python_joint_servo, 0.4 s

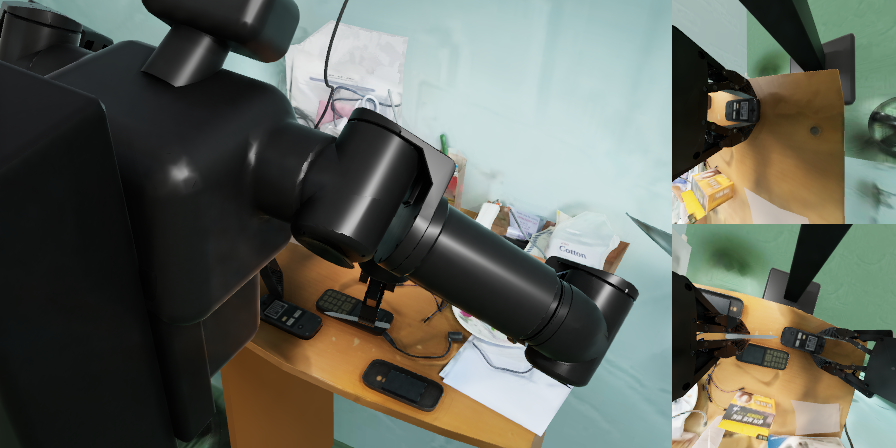R joints -35 -54 78 -146 35 68 74, 235 -118 64, 0 17 -99, 96 27 5, 8. L joints -62 55 -101 -138 -135 -55 3, 209 63 16, 0 -44 -90, 100 -1 0, 49. Camera -557 -549 1035, 64 40 -65, 53 -85 0
right.servo_j([-0.616, -0.951, 1.370, -2.543, 0.614, 1.187, 1.298])
right.gripper.move(0.008)
left.servo_j([-1.089, 0.958, -1.766, -2.401, -2.350, -0.964, 0.059])
left.gripper.move(0.049)

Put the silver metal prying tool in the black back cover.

right.servo_j([-0.439, -1.154, 1.214, -2.629, 0.512, 1.089, 1.186])
right.gripper.move(0.000)
left.gripper.move(0.035)
